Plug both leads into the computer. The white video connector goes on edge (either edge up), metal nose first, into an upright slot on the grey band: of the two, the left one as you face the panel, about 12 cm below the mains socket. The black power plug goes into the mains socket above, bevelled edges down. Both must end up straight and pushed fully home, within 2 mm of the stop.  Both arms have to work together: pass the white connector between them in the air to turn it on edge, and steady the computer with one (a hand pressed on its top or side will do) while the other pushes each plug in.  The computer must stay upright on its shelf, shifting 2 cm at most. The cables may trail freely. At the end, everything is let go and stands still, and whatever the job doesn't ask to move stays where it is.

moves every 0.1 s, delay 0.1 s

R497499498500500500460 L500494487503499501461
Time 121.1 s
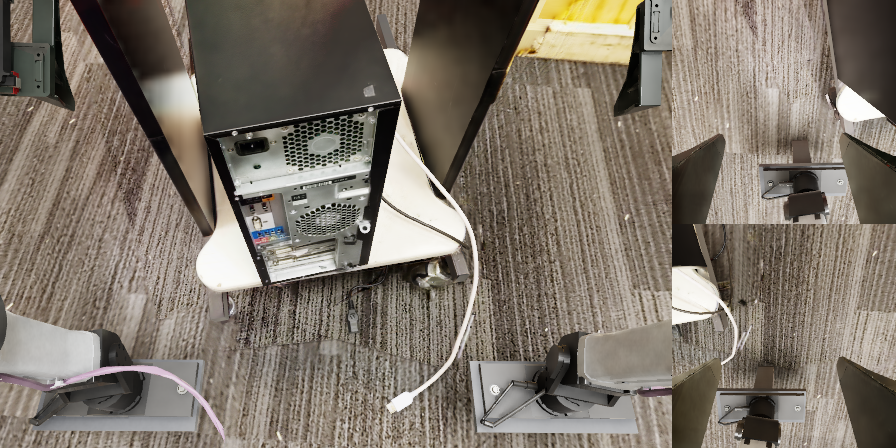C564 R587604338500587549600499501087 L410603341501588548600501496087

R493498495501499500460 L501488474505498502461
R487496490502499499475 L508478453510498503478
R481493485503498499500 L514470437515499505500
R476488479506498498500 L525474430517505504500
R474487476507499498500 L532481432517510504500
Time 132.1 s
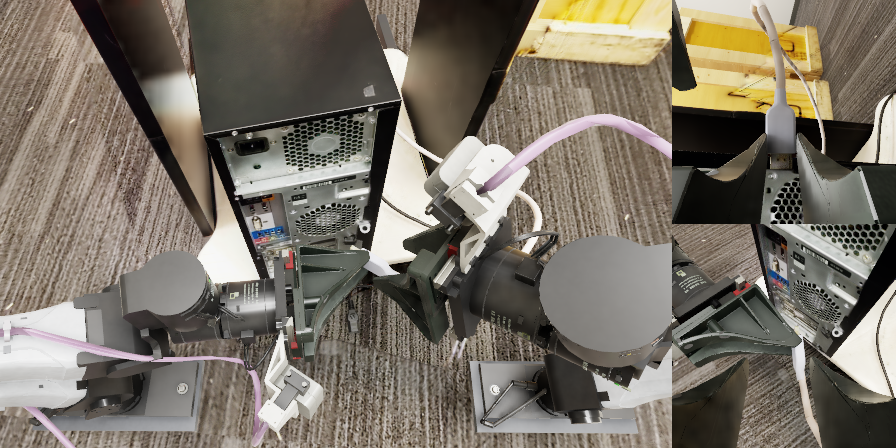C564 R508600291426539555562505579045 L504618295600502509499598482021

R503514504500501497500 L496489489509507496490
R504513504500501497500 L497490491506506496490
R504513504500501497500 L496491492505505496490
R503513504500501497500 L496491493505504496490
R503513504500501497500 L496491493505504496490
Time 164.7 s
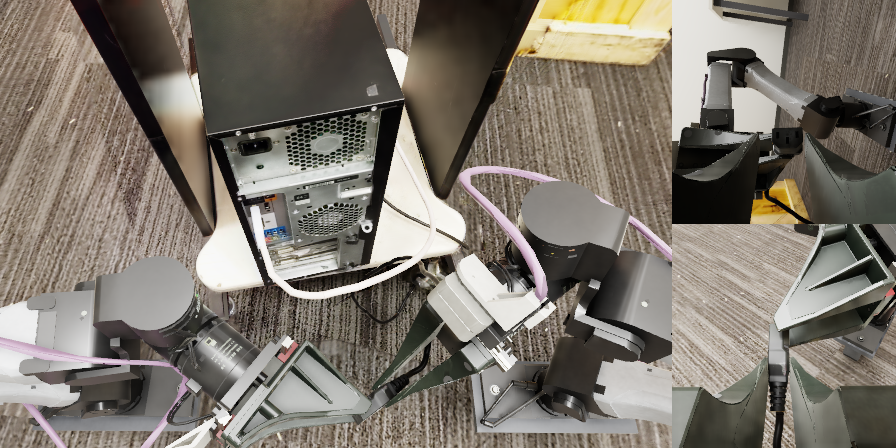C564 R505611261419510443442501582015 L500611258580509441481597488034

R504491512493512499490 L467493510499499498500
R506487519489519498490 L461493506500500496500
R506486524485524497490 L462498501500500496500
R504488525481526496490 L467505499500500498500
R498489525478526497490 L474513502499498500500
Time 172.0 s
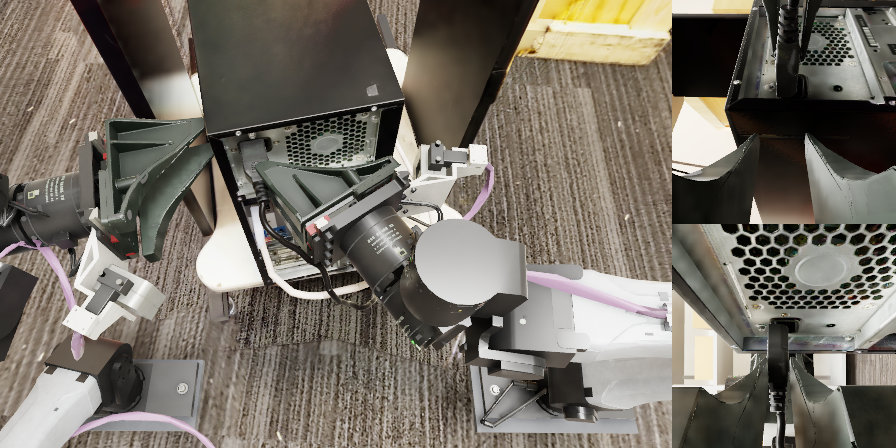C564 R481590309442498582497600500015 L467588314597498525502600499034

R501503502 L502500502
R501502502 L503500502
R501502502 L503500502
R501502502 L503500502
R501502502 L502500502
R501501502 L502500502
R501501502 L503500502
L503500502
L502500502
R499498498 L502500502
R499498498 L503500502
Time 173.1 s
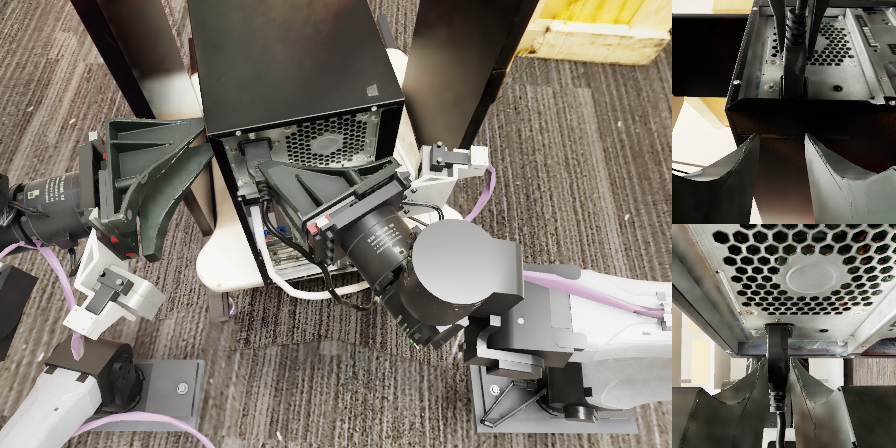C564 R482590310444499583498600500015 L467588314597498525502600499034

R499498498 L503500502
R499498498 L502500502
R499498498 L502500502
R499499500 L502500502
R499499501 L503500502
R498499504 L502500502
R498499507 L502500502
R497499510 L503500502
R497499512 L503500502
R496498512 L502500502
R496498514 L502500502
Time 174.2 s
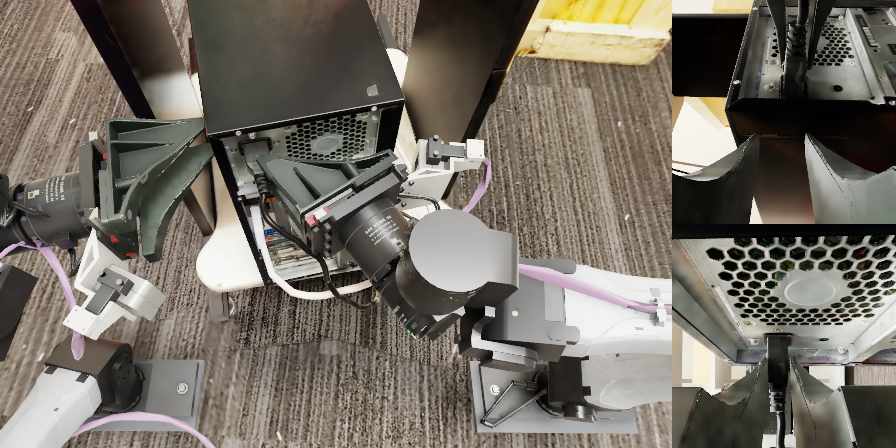C564 R481591313443498582497600500015 L467588314597498525502600499034

R496499513 L503500502
R496499516 L503500502
R496499515 L502500502
R496499512 L502500502
R497499512 L503500502
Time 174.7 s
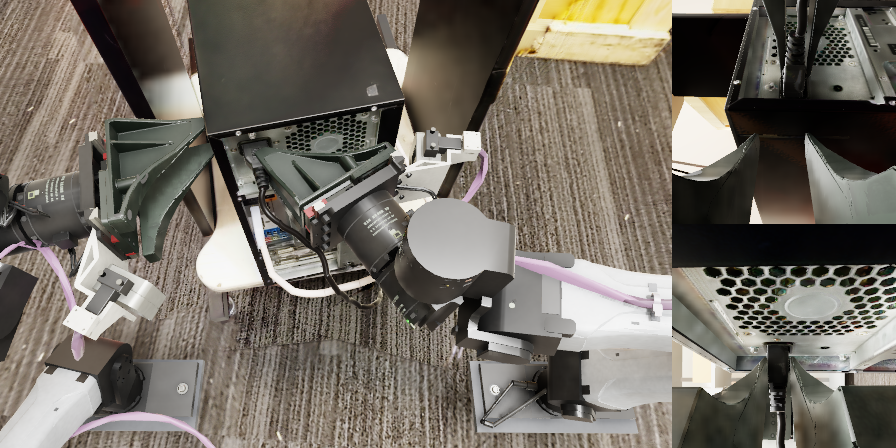C564 R481591314443498582497600500016 L467588314597498525502600499034

R497498512 L503500502
R498499509 L502500502
R498499506 L503500502
R499499504 L503500502
R499499501 L502500502
R500499500 L502500502
L503500502
L503500502
L503500502
L502500502
L502500502
L503500502
L503500502
L502500502
L502500502
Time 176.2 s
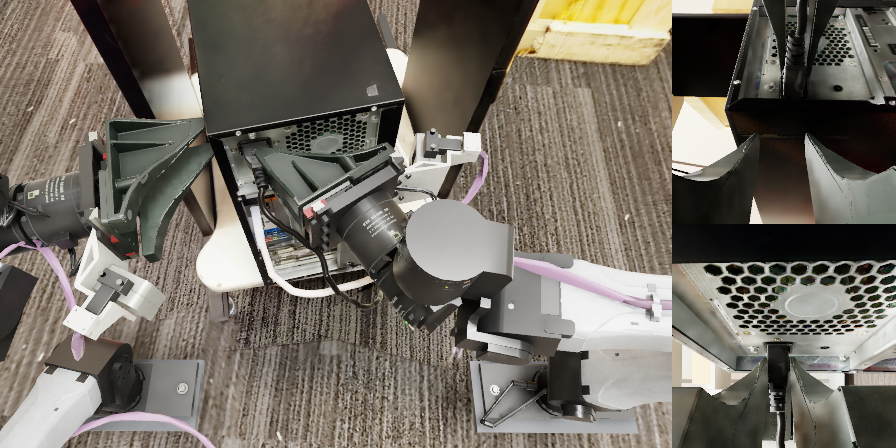C564 R481591314443498582498600500015 L467588314597498525502600499034

L503500502
L503500502
L502500502
L502500502
R500499501500501500530 L503500502
R500499501500501500530 L503500502
R499499499500500500524 L502500502
R493499492500495500500 L502500502
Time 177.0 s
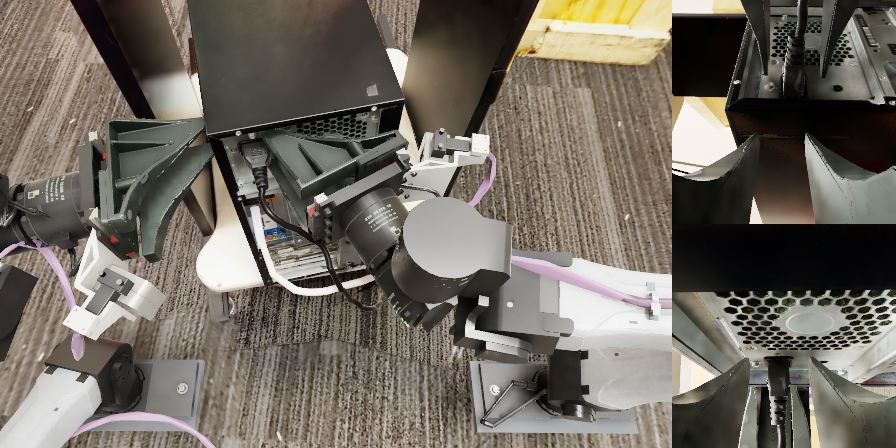C564 R483591316449499586498600500044 L467588314597498525502600499034

R492499491500493500500 L503500502
R492499491500494501500 L503500502
R493499492500494501500 L502500502
R494499494500495501500 L503500502
R496499495500496501500 L503500502
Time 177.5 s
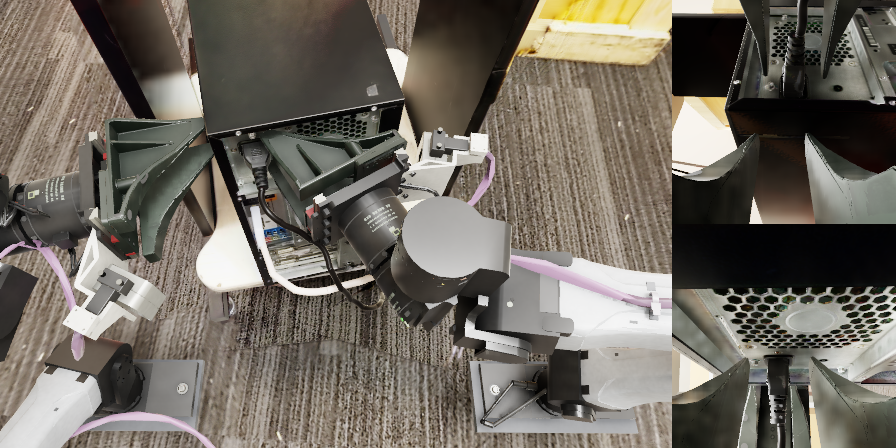C564 R482591316448499585498600500044 L467588314597498525502600499034

R507498491500497501500 L499499501
R517498487500497500500 L496498500
R534495479500492500500 L493498499
R545495473500487500500 L491497497
R548495477500484501500 L491496494
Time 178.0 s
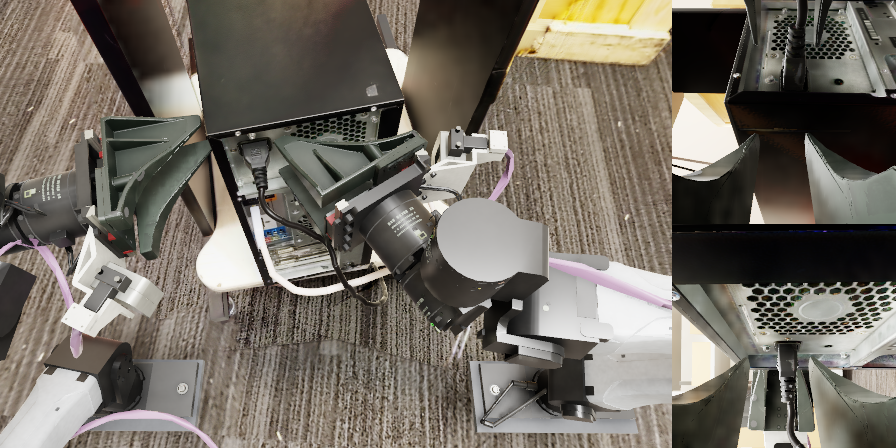C564 R490588310441499580499600500044 L465588315596498527502600499034

R544496484500483501500 L491495491
R539503494500486500500 L491495489
R534506497500487499500 L492496489
R527507496500488498500 L496497490498503500500
R521508494499489498500 L499497491498503500500
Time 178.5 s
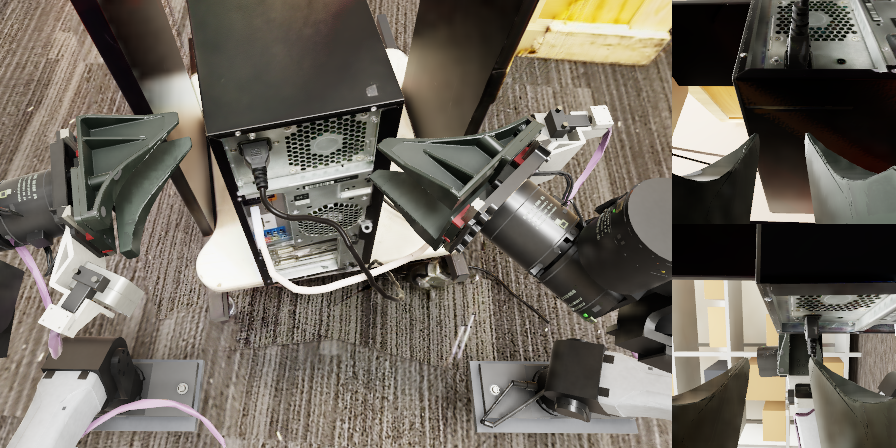C564 R509582308429496570495600500044 L461586315596498527502600501034

R513509492499491498500 L501497492
R510506492499493500500 L500499494
R506506495500496500500 L500500496
R504507499 L500500496
R503509501 L500499497
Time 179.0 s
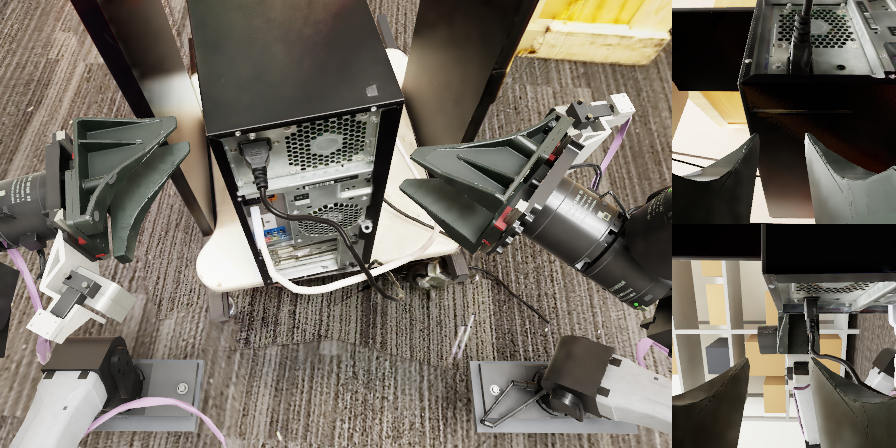C564 R512582305422496562495600500044 L461586313597499525501600500034

R504510504 L499499498
R504509505499503498500
R503509505499503498500
R502507504
R502505503
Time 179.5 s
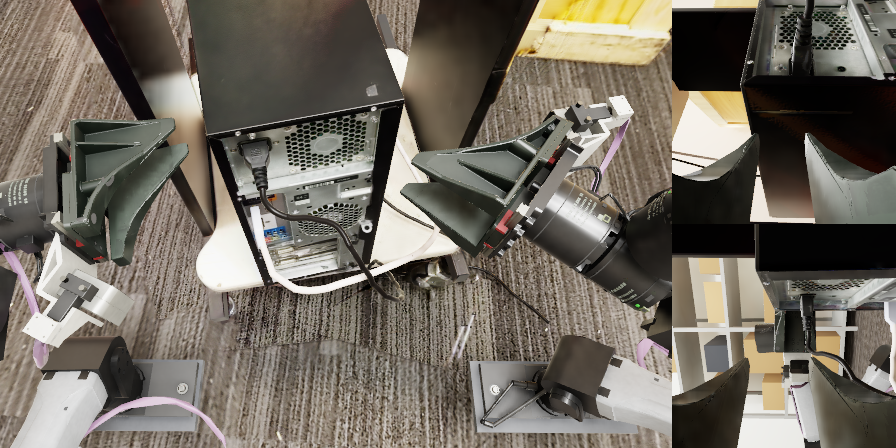C564 R513583305422497562496600499044 L461586313597498525502600500034

R501502502
R501501502
hold
hold
hold
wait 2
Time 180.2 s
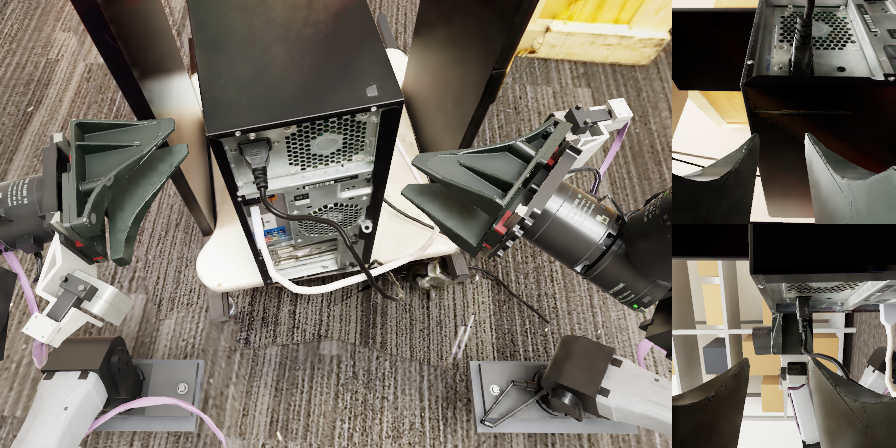C564 R513584305422498563496600499044 L461586313597498525502600499034

hold
hold
hold
hold
hold
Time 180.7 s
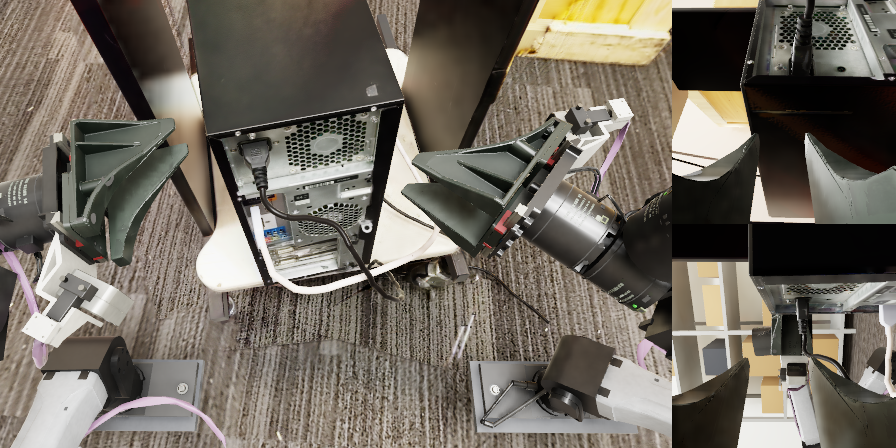C564 R513584305422498563496600499044 L461586313597498525502600499034

hold
hold
hold
hold
hold
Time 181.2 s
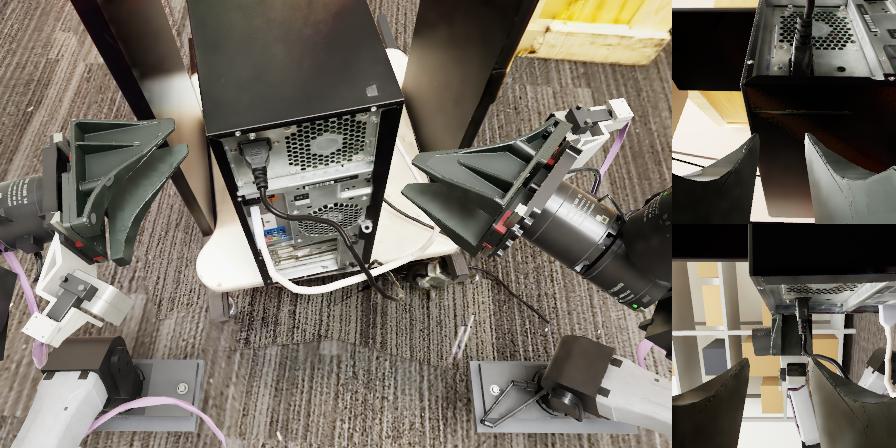C564 R513584305422498563496600499044 L461586313597498525502600499034

hold
hold
hold
hold
hold
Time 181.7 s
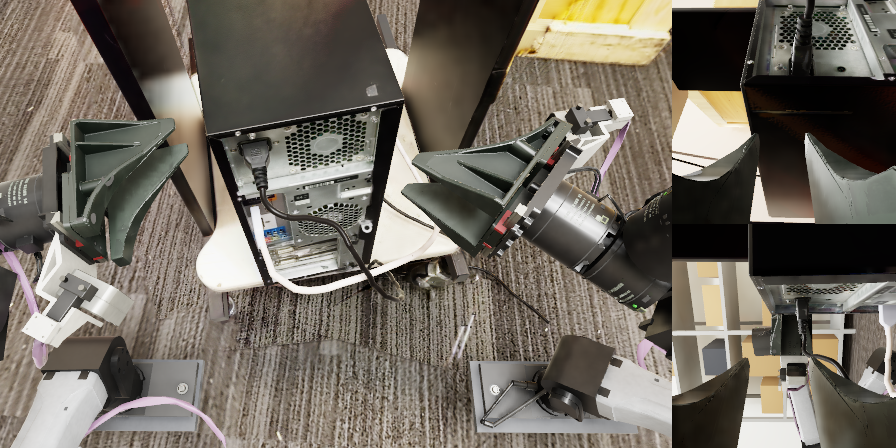C564 R513584305422498563497600499044 L461586313597498525502600499034

done
